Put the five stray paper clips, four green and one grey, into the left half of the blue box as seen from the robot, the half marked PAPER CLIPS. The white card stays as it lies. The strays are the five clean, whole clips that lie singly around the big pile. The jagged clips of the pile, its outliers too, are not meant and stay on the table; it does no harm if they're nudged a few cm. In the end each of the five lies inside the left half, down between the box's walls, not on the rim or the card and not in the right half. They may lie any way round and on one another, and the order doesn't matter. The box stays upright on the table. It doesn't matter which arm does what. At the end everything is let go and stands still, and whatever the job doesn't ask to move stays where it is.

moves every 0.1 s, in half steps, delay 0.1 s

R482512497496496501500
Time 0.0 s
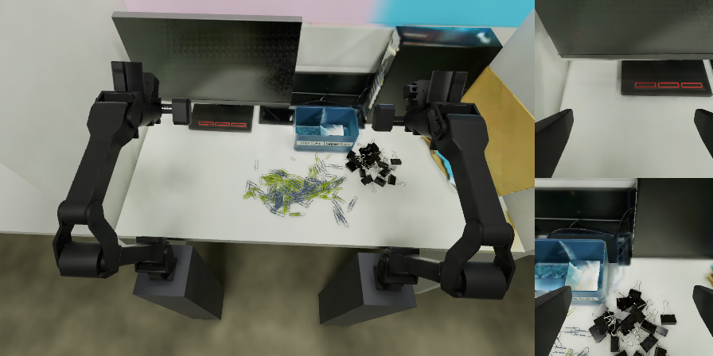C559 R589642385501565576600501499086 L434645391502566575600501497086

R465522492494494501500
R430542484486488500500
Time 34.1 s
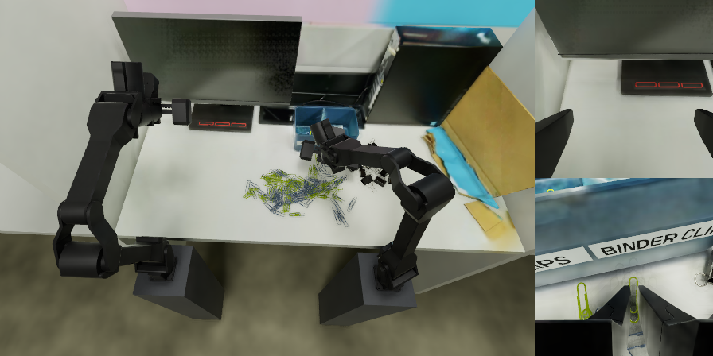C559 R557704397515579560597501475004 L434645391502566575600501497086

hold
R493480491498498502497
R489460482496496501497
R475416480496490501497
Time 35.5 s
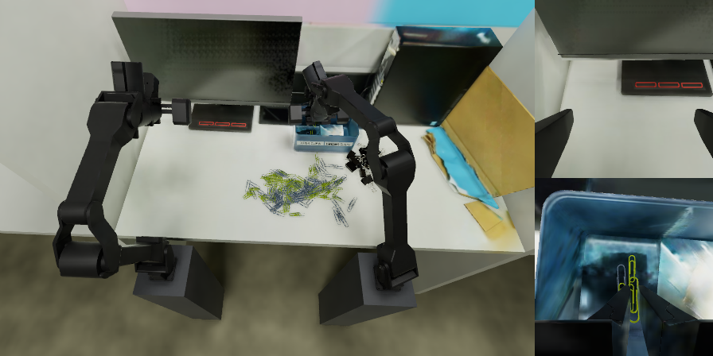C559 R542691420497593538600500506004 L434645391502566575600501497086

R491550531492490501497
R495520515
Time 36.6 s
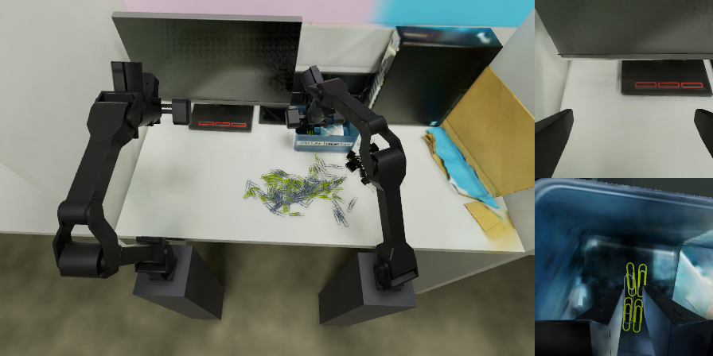C559 R541695420495593536599501511021 L434645391502566575600501497086

R512400393524506502540
R514408385526506502537
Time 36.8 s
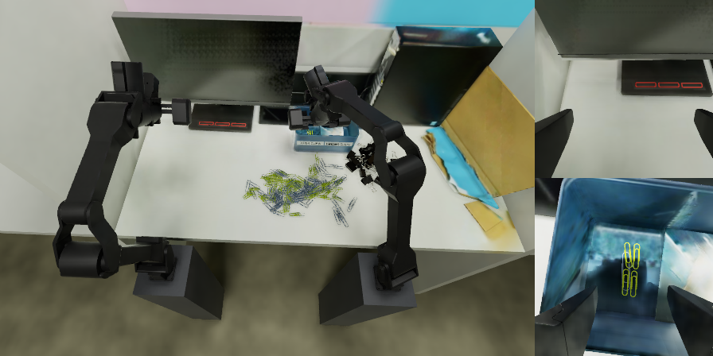C559 R542684411495590544600501509057 L434645391502566575600501497086

R512434407520504501522
R507454432514502500506
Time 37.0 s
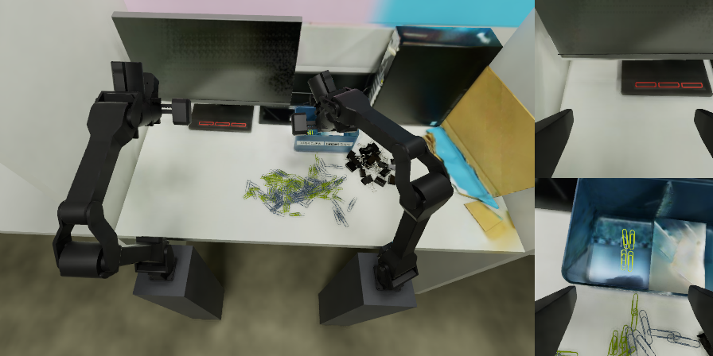C559 R543675400495586551600501508084 L434645391502566575600501497086

R507480469506502499500
R504496490
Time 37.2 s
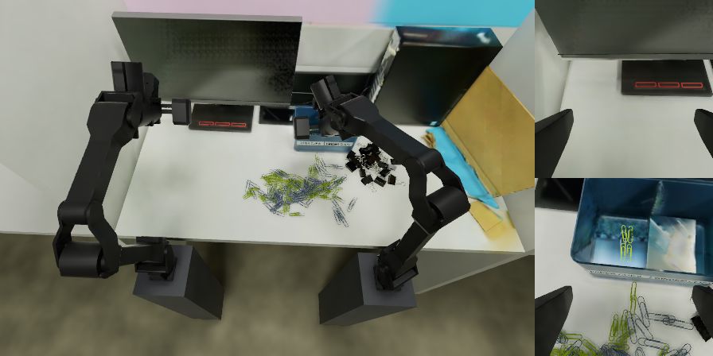C559 R544671395495583555600501507085 L434645391502566575600501497086

hold
hold
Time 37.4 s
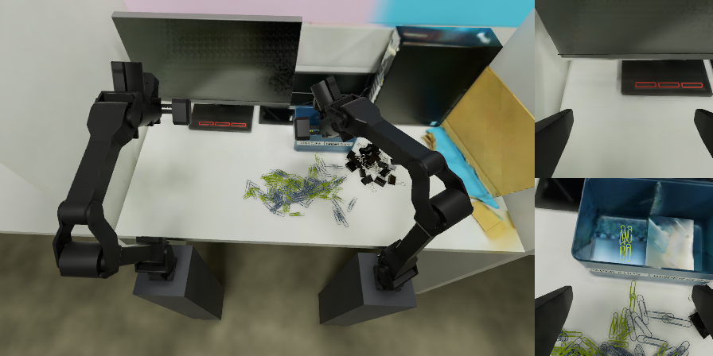C559 R544670394496583555600501507085 L434645391502566575600501497086

hold
hold
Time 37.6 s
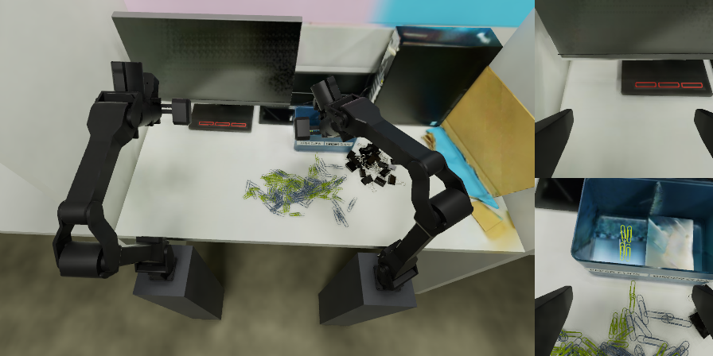C559 R544670394496583555600501507085 L434645391502566575600501497086

hold
hold
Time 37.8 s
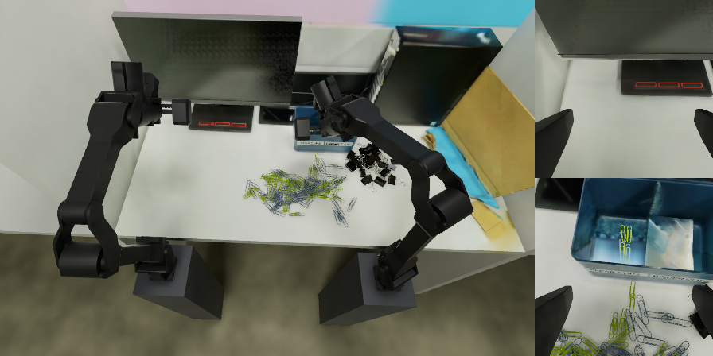C559 R544670394496583555600501507085 L434645391502566575600501497086

hold
hold
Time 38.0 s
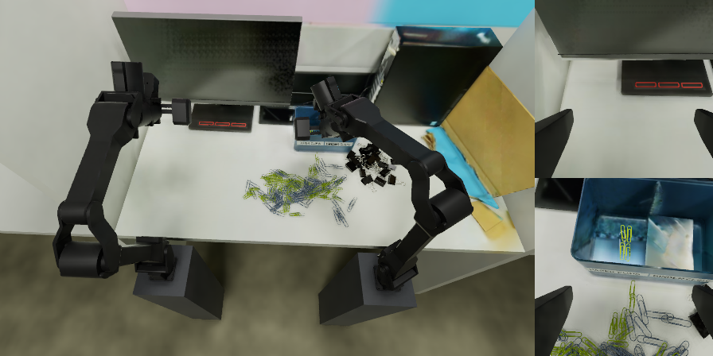C559 R544670394496583555600501507085 L434645391502566575600501497086

hold
hold
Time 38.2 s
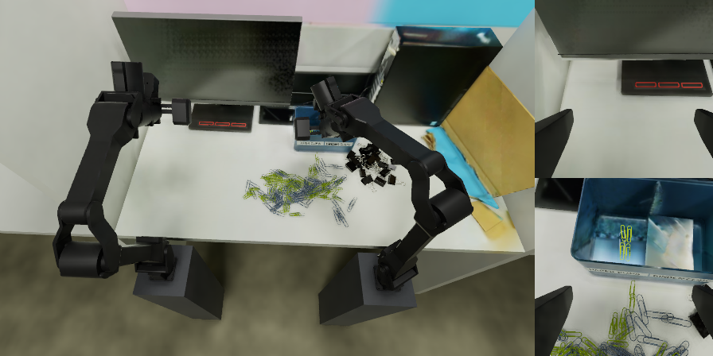C559 R544670394496583555600501507085 L434645391502566575600501497086

hold
hold
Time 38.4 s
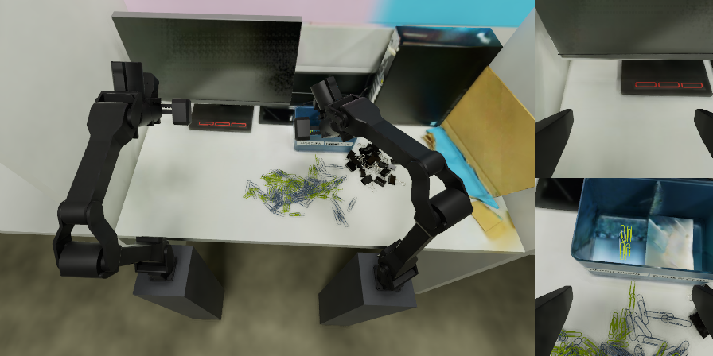C559 R544670394496583555600501507085 L434645391502566575600501497086

hold
hold
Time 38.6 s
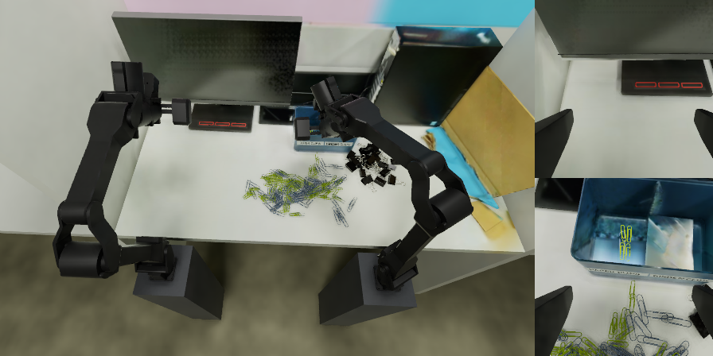C559 R544670394496583555600501507085 L434645391502566575600501497086

done
